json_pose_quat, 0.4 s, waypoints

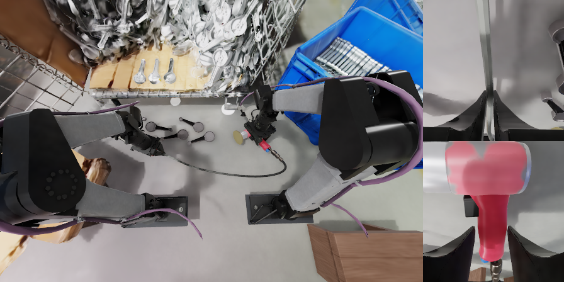R 268 -208 51, -7 -2 -100, 51 -86 -2, 40. L 222 244 60, -6 -1 -100, 92 -39 -5, 8. Camera 74 11 641, 32 1 -95, -3 -100 -2
{"right": {"position": [0.268, -0.208, 0.051], "rotation": [0.000, 0.963, 0.267, -0.034], "gripper": 0.040}, "left": {"position": [0.222, 0.244, 0.060], "rotation": [0.011, -0.834, -0.551, 0.027], "gripper": 0.008}}

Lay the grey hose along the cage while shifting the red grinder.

{"right": {"position": [0.276, -0.204, 0.069], "rotation": [0.000, 0.963, 0.271, -0.008], "gripper": 0.000}, "left": {"position": [0.236, 0.245, 0.071], "rotation": [0.004, -0.834, -0.552, 0.004], "gripper": 0.000}}
